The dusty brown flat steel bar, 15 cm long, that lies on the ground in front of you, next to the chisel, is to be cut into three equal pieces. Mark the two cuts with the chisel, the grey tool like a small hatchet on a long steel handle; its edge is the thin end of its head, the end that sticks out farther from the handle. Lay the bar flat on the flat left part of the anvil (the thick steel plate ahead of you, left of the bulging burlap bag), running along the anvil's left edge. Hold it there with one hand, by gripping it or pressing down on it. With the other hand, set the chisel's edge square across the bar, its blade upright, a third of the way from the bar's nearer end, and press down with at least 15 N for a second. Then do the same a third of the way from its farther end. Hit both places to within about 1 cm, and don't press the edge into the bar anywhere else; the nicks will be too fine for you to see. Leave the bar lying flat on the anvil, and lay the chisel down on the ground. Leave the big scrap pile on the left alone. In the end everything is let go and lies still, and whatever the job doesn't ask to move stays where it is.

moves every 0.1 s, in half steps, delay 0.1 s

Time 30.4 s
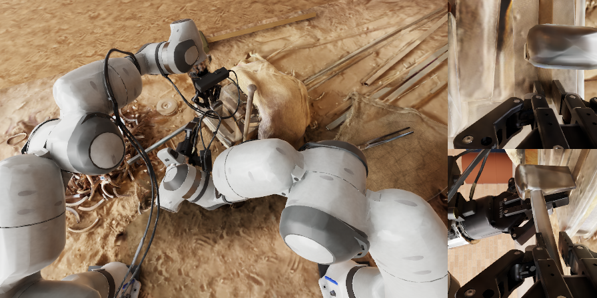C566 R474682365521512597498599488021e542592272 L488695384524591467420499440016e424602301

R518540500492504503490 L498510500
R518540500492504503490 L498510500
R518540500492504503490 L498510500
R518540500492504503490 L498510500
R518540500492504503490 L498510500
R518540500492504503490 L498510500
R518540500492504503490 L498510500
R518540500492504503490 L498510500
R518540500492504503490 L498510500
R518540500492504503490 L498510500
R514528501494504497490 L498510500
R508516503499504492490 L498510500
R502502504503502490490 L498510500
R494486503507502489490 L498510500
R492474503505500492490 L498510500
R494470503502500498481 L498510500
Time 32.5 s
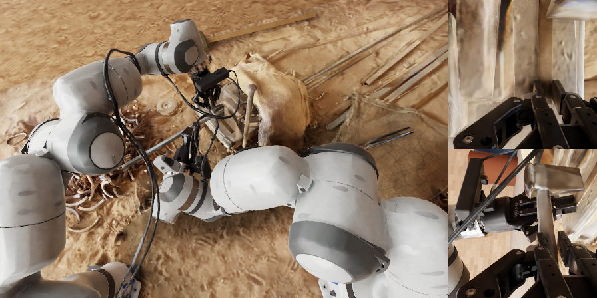C566 R475675355524511597510599487019e543585267 L488695385524591467420499440016e424602301

R513500451489502493490 L500500500500500500510
R513496427485502490490 L498500500500500500510
R507490448490502495490
R512496457490502495490 L500498498500500498510
R517506451487502491490 L500498498500500498510
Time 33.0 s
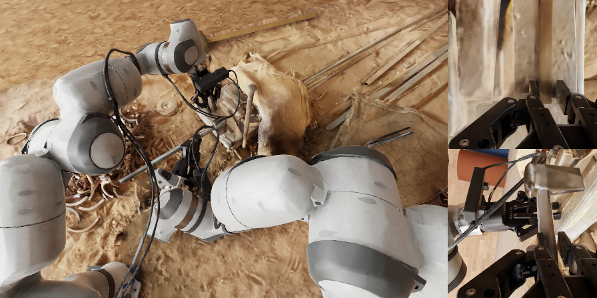C566 R477673342526517595515597479019e544578263 L488695385524591467420499440025e424602301

R517500427485502490490 L500496498500500500507
R522496426483502488490 L498484502500500500504
R531506435479504486490 L497472506500500500505
R535514449479504488490 L495468506498500500505
R532512447479502488490 L496468502498500500505
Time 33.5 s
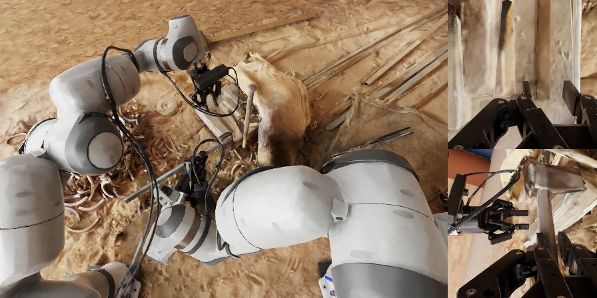C566 R484675326530528591526589464019e548572258 L487691385524591467420500440041e423601300

R534510441477502486490 L498468502500500500505
R534510443479504488490 L498466502
R534510447479504488490 L496458498498500500505
R534512445477502486490 L496454496498500498505
R534512445477502488490 L496454496
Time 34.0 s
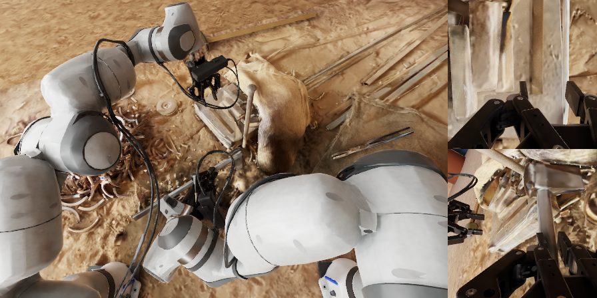C566 R492679312537541584536577447019e552566255 L486682386524591467420500441049e423598299

R536512447479502488490 L497452494500500500505
R541518450477504486490 L497452490500500500505
R541520456479504488490 L497456492
R539518456477504490490 L497476494
R541516454475502487490
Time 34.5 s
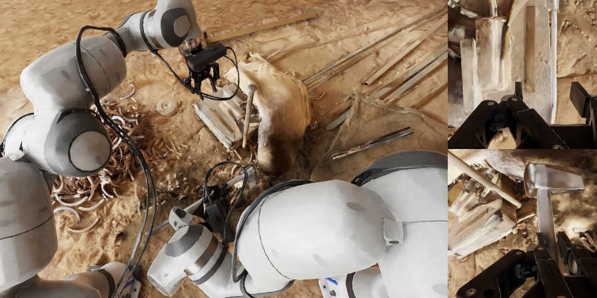C566 R502683300544550575542562434019e555563253 L486670385524592468419500441056e422592297

R541516456477504488490 L502506498
R541518454479502488490
R541522450477504488490
R539518456479504490490
R536524459479502490490
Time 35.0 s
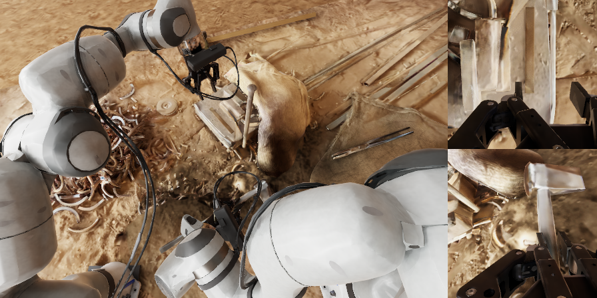C566 R514689287553559562547540422019e559560252 L485670384524591467419500441056e422592297

R536532459477502488490
R532530463481504490490
R523534470483504492490
R519534474485502492490
R523538474485504492490
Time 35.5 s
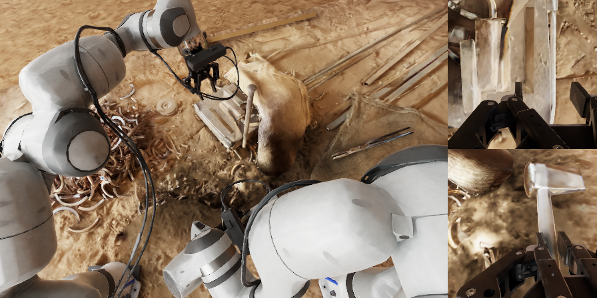C566 R522697279559562551549522416019e558562255 L485670384524591467420500441056e422592297

R514528479488502495490
R507518487492502497490
R505514488494502497490
R508518485492502497490
R505516488492502497490
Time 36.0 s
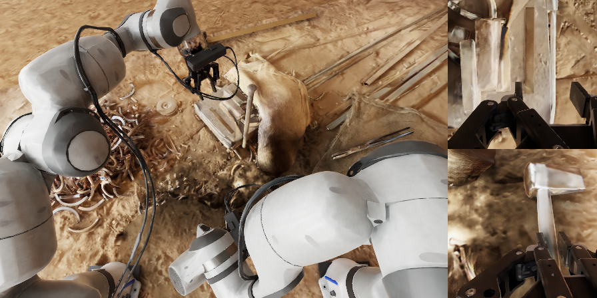C566 R526703275563563546549513414019e556565258 L485670384524591467420500441056e422592297

R503512490494502497490
R503508490
R501512492
R499514494
R498514496
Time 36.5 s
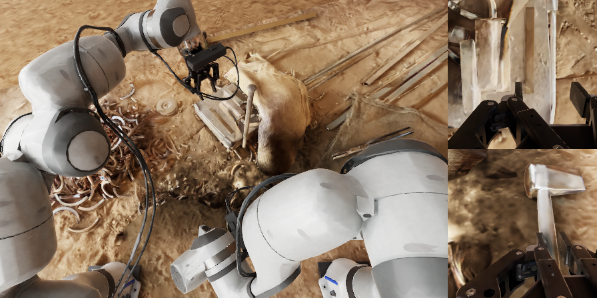C566 R528706274564564544549510413019e555566259 L485670384524591467420500441056e422592297

R498508496
R496504496
R496504496
R496504496
R496504496
R496504496
R496504496
R496504496
R498504496
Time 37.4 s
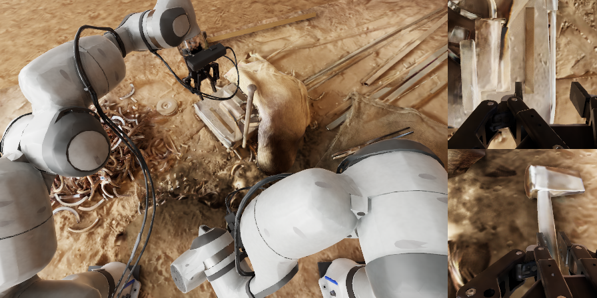C566 R528707274564563544549510413019e554567260 L485670384524591467420500441056e422592297

R498500496498500502514
R498498496498500502512
R498498496498500502526
R506492501500500498519
R504482500500500498520
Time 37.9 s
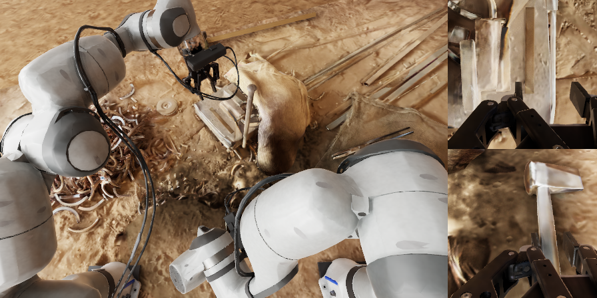C566 R527707273563565543549510413031e554567260 L485670384524591467420500441056e422592297

R500470500500500498514
R494442495500500500509
R491422491
R489412489500500498506
R489414489
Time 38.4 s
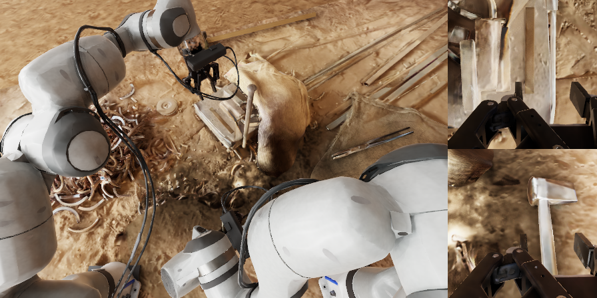C566 R523694272563565543549510413054e559561254 L485670384524591467420500441056e422592297

R497454494
R504486500
R512508503
R508504505
R506500505
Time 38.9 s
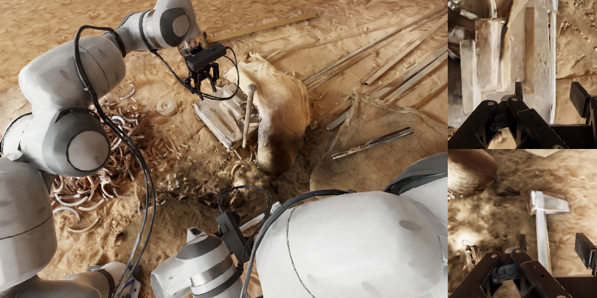C566 R522686270564564542549509413056e563557250 L485670384524591467420500441056e422592297

R506498505
R506498503
R502500502
hold
hold
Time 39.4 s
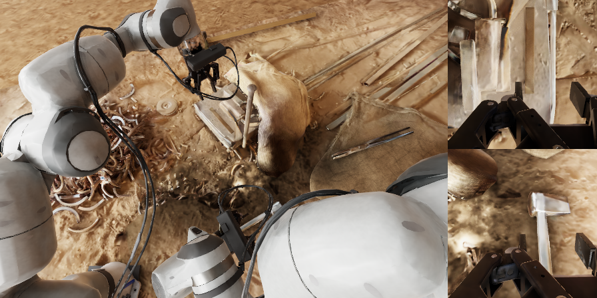C566 R523686271564564543549509413056e563557250 L485670384524591467420500441056e422592297

hold
hold
hold
hold
hold
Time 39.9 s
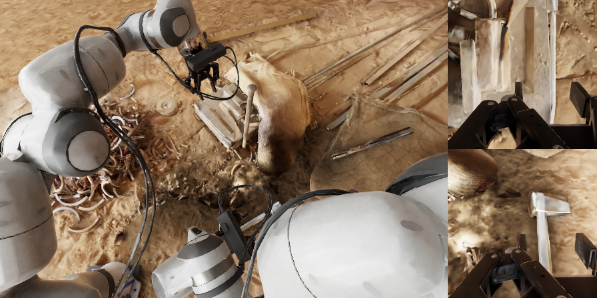C566 R523686271564564543549509413056e563557250 L485670384524591467420500441056e422592297

hold
hold
hold
hold
hold
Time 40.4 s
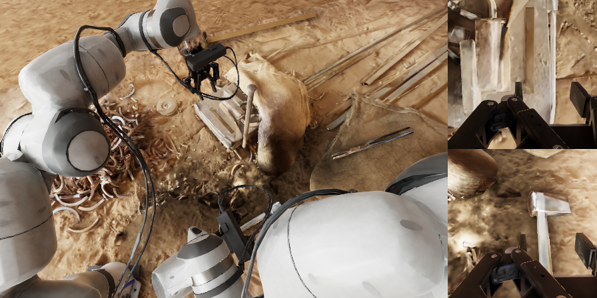C566 R522686271564564543549509413056e563557250 L485670384524591467420500441056e422592297

done
